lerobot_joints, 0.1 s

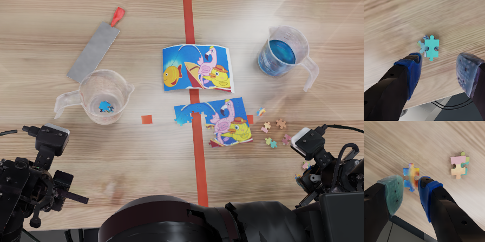R joints 3 62 -59 104 46 -11 -30, 149 -190 46, 17 13 -98, 63 -78 0, 12. L joints 17 -62 20 91 -49 -7 36, 153 294 48, 20 -8 -98, -35 -94 1, 28. Camera 2 199 853, 31 -18 -93, -6 -98 17
{"right_j1.pos": 3.4, "right_j2.pos": 61.6, "right_j3.pos": -58.6, "right_j4.pos": 104.0, "right_j5.pos": 45.8, "right_j6.pos": -10.8, "right_j7.pos": -30.4, "right_grip.pos": 13, "left_j1.pos": 17.3, "left_j2.pos": -62.0, "left_j3.pos": 19.7, "left_j4.pos": 91.1, "left_j5.pos": -48.5, "left_j6.pos": -7.5, "left_j7.pos": 36.3, "left_grip.pos": 30}

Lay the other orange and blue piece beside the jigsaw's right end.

{"right_j1.pos": 3.7, "right_j2.pos": 61.4, "right_j3.pos": -58.3, "right_j4.pos": 103.7, "right_j5.pos": 46.4, "right_j6.pos": -10.3, "right_j7.pos": -30.3, "right_grip.pos": 10, "left_j1.pos": 17.2, "left_j2.pos": -61.9, "left_j3.pos": 19.8, "left_j4.pos": 90.8, "left_j5.pos": -48.4, "left_j6.pos": -7.7, "left_j7.pos": 36.4, "left_grip.pos": 30}
